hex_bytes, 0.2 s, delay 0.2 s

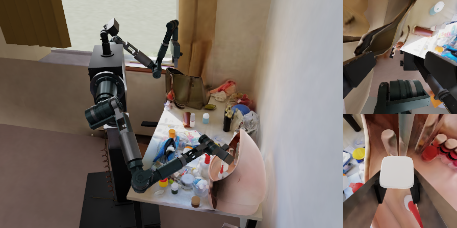R 284 973 1019, 50 77 40, 62 1 -78, 29. L 26 784 1794, 0 100 -2, 15 -2 -99, 80. Camera 1162, 0 56 83, 100 0 0

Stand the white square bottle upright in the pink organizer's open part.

8008008008008008006FB800800800800800800000
